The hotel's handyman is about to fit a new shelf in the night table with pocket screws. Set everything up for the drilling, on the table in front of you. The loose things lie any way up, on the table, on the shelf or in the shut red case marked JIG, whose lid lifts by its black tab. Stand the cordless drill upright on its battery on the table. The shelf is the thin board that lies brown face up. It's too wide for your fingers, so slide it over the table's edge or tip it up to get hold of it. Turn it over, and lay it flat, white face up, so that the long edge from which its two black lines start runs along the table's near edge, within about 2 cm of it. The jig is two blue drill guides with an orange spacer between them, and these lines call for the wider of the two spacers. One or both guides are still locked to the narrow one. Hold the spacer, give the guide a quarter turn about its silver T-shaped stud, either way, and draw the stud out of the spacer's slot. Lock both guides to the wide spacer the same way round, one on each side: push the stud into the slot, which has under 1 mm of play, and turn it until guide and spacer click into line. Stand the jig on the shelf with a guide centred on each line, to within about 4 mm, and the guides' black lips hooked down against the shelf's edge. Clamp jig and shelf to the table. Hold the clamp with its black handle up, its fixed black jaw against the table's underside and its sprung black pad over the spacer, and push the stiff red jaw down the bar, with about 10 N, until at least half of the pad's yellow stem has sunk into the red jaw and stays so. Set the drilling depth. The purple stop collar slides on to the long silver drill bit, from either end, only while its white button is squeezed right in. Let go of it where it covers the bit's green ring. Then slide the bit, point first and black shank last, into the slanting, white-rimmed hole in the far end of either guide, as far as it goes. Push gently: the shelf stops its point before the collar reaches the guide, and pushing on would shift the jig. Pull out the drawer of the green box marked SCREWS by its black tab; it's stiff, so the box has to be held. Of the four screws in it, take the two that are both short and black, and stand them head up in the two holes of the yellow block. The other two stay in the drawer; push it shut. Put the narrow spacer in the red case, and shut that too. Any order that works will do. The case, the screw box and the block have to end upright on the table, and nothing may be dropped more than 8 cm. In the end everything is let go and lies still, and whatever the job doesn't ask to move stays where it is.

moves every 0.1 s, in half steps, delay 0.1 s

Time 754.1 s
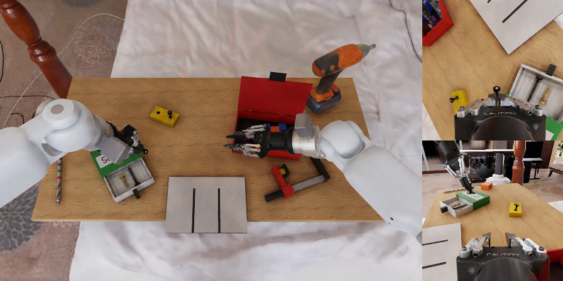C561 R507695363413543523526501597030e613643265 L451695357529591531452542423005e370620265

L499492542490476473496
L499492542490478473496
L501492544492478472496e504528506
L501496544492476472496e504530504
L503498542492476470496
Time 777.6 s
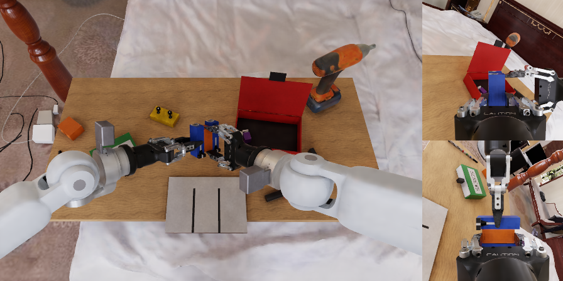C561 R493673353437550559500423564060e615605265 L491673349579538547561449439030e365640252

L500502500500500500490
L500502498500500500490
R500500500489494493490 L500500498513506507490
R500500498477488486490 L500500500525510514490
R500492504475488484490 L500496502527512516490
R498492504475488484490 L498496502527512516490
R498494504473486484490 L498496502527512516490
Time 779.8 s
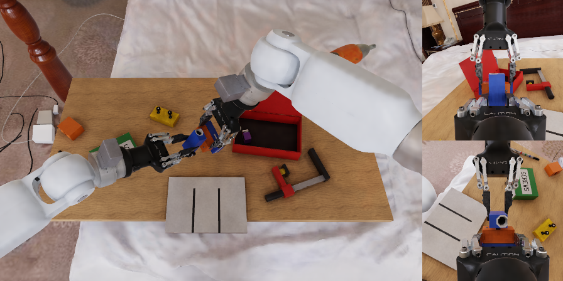C561 R492674352455589497456481588060e585592285 L488672348579538548544519412030e363636249

L487490491
L487490493
L489490493
L487490493
L492490495
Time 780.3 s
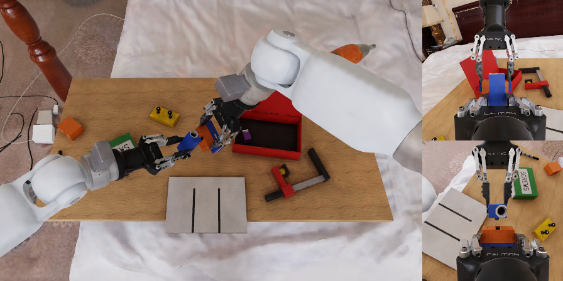C561 R492674352455589497457481588060e586592285 L485671346579538548544519412030e362635246

L496492498
L498494498
L498494500
L500494500
hold
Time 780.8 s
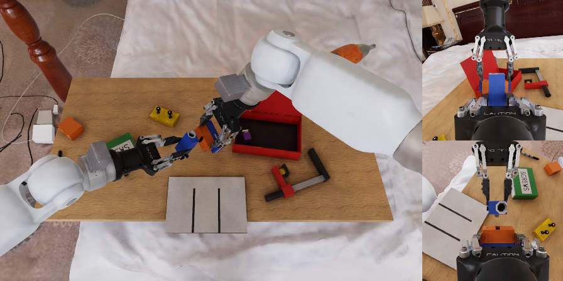C561 R492674352455589497457481588060e587593284 L484670345579538548544519412030e362634246

hold
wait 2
R530496498498510504490 L502486504499506510490
R560494494499522508490 L505472508497512520490
R570496493501524508490 L507456518499514520490
R563498486501520508490 L507468516499514520490
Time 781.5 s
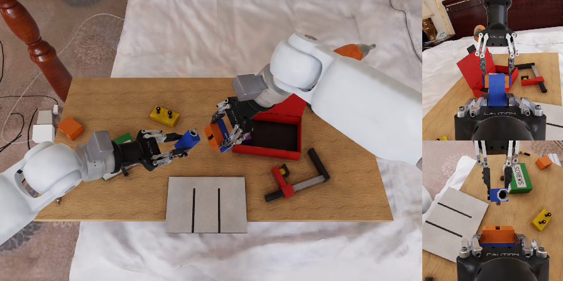C561 R501673353452587502467480592060e594593280 L485667345578547542536521409030e363633249

R563498486499520510490 L505478518499512520490
R563498488499522510490e569528449 L507484516499512520490
R563498490499522510490e566532445 L507492516497514520490
R563496488501522510490 L507500514497514522490
R561496490501522510490 L505502516497512520490
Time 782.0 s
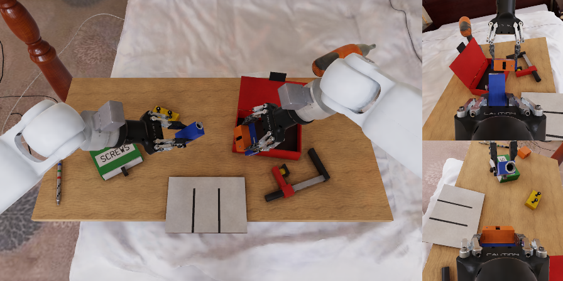C561 R521672352445583514492478597060e613598265 L486663349571564530518525405030e369628262

R559494488499522510490 L507504514497512520490
R563494490499522510490 L505510516497512522490e529454546
R561496490501522510490 L507512514497512520490e531450542
R563498490501522508490e540534439 L503516514497512522490
R565496488499522510490e538536437 L503522514497514522490
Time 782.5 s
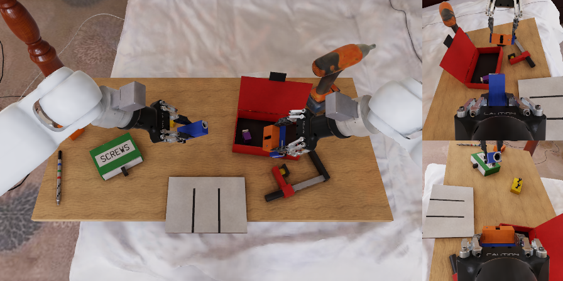C561 R538670350443578526515478596060e625604249 L487665351561577520502524403030e377620274

R562494492499522510490 L507520514497514520490
R562496492501522510490 L505524516497512522490
R562494492501522510490 L505526516498514524490e547456539
R562494492501522510490 L507526512497514522490e546456535
R562494492501522510490 L503532514497512522490
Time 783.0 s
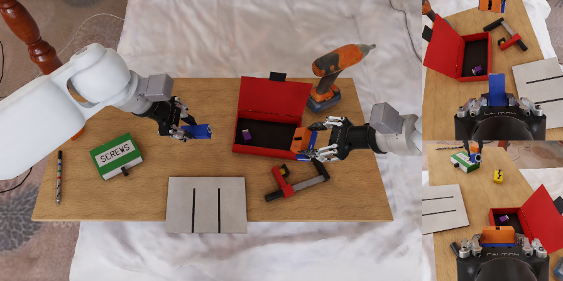C561 R556669349443572539537481591060e632610233 L489671353547588511484521403030e388612284

R566494492499524510490 L503538514497512522490
R562494494501522508490 L503536514497512522490
R562492494501522508490 L505538514497512522490
R564492494501524510490 L505544514497514522490
R564492496501522510490 L503546512497514522490e560470528
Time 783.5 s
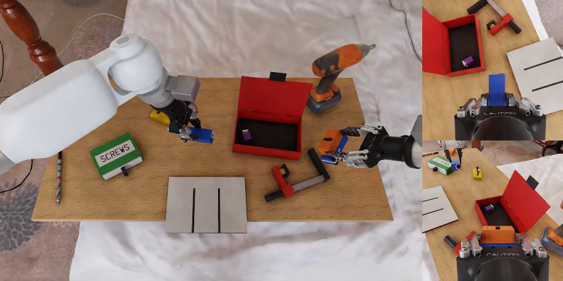C561 R572668347446568549556485582060e635614221 L490679356531595505470515406030e399606291

R532496496500510506490 L503556514497512522490e568474527
R508496499 L501566516498514526490
R496498500 L501560512497512522490
R496498500 L503562508497510518490
R496498500 L501570510497510518490
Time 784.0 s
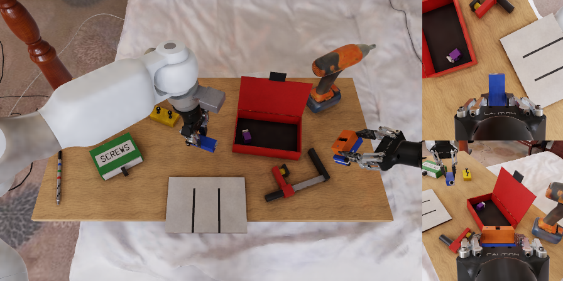C561 R579668346447566553562487577060e635616215 L491694359511599500456505410030e416604299

R496498500 L503578508497512520490
L502578504499508512490e549522517
L500576502498502506490e527526510
L492548501
L498524500
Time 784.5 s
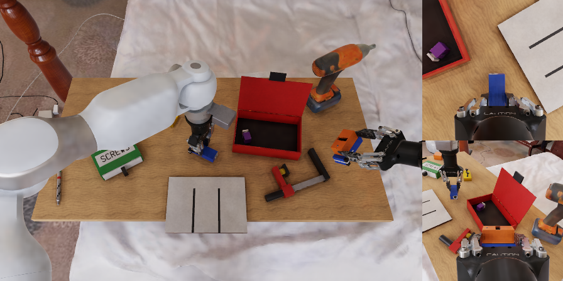C561 R578667346447566553562487577060e635616215 L491711359502600498451499413030e426609302

L500510504
L500510502500500500518
L500508498500500500518
L500504500500500500513
hold
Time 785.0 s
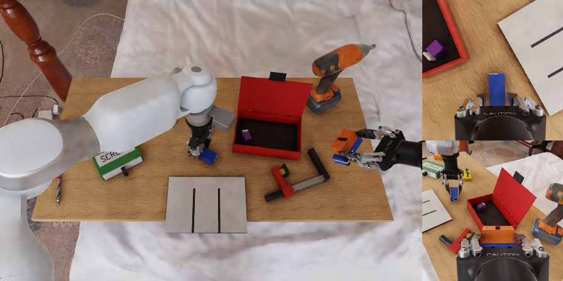C561 R578667346447566553562487577060e635616216 L492712360502600498451499413046e426610302

hold
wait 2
R480498507497504510490 L500472500
R461496515493508522490 L498442500502498498500
R465500512493508520490 L502434504
R463502515492510523490 L498460502503492484506
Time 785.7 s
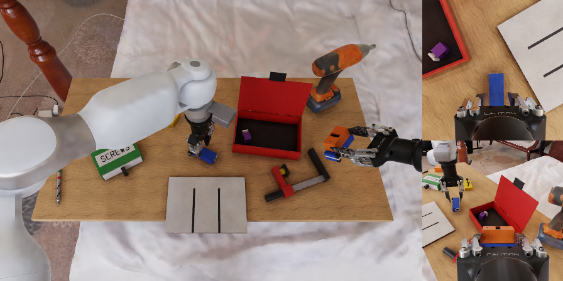C561 R572666349442561554566497575060e635616218 L491704360503600499452501412046e422608301

R451500517490510529490 L500480498502486472506
R443502518490510531490 L492488499504484468505
R445504520490512533490 L500490496504484466500
R443504518488510533490e498514526 L499492492502484466500
R443504516488508531490e496516528 L498492494504484468500
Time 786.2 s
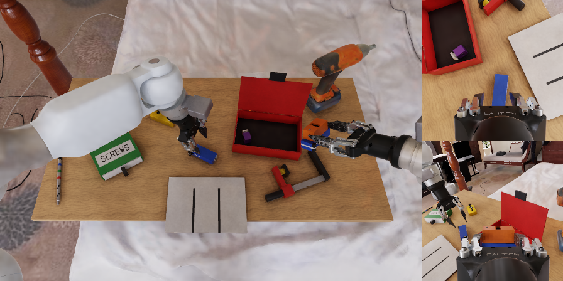C561 R558664354431546556571524566060e634616224 L491700361532595505467516407052e404611294

R441498520490510533490 L500490494504486468500
R441498520490510533490 L499488492502486466500
R439500516490510533490 L498488494504484466500
R441500518490510533490 L496488494504484468500
R439500516490510531490 L497482492502486468500
